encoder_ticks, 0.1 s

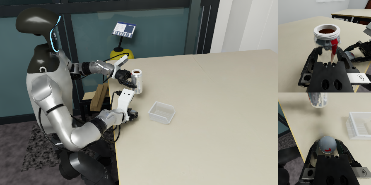R joints -29 -44 44 -11 46 29 10, 305 -19 25, 49 71 -51, 81 -58 -1, 49. L joints -17 42 -14 -17 -43 28 -15, 352 78 114, 75 -63 -19, -64 -77 1, 52. Camera 184 -802 689, 16 80 -57, 98 -19 0
1714,1551,2545,1923,2568,2378,2161,49,1851,2523,1893,1857,1560,2369,1882,52

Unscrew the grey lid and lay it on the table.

1729,1565,2561,1934,2545,2362,2155,8,1859,2520,1896,1849,1561,2371,1900,12
